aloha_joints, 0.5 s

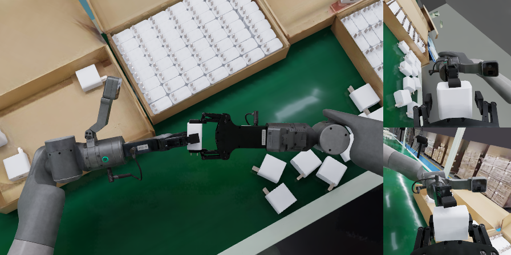R joints 58 55 -97 -94 45 -44 20, 379 -6 204, 16 99 4, 92 -16 37, 49. L joints -19 31 30 -84 -78 57 -49, 379 4 201, 1 -100 8, -37 7 93, 70. Camera 124 46 1097, 29 -5 -96, -16 -99 0
[-0.324, 0.539, 0.518, -1.471, -1.362, 1.002, -0.848, 1.00, 1.009, 0.964, -1.702, -1.636, 0.784, -0.776, 0.349, 0.69]

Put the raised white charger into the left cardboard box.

[-0.325, 0.538, 0.517, -1.474, -1.366, 1.004, -0.843, 0.12, 1.009, 0.964, -1.702, -1.636, 0.784, -0.776, 0.349, 0.07]
